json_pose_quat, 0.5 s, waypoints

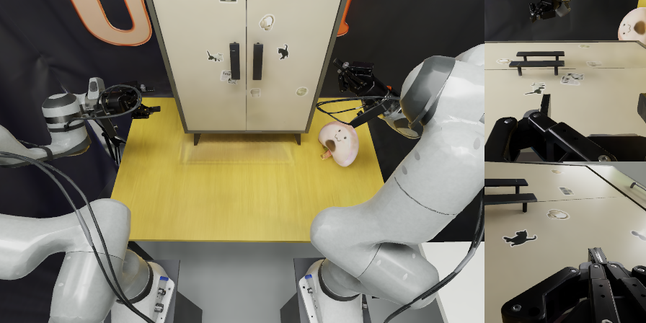R 547 -310 568, 38 80 47, -20 -42 88, 0. L 547 258 433, 15 -99 -3, 0 3 -100, 88. Camera -153 -26 1139, 53 0 -85, -1 -100 -1
{"right": {"position": [0.547, -0.310, 0.568], "rotation": [0.187, 0.113, 0.503, 0.836], "gripper": 0.000}, "left": {"position": [0.547, 0.258, 0.433], "rotation": [0.053, -0.050, 0.716, -0.694], "gripper": 0.088}}

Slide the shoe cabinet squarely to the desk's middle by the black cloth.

{"right": {"position": [0.546, -0.310, 0.568], "rotation": [0.187, 0.114, 0.502, 0.837], "gripper": 0.063}, "left": {"rotation": [0.045, -0.047, 0.717, -0.694]}}
